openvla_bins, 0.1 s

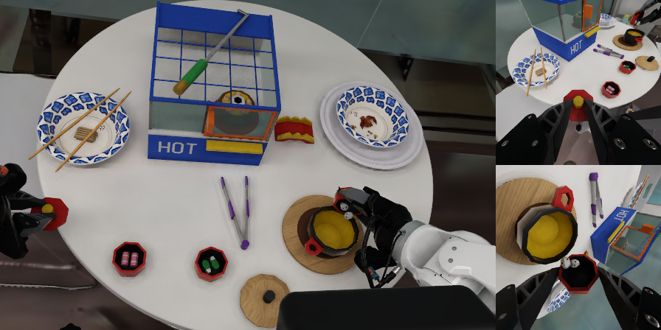R 187 70 896, -54 -31 79, -51 -62 -59, 55. L -317 71 760, 36 1 93, 68 69 -27, 16. Camera 856, 19 -52 -83

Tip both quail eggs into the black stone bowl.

128 129 127 142 132 128 56 128 128 128 128 128 128 0
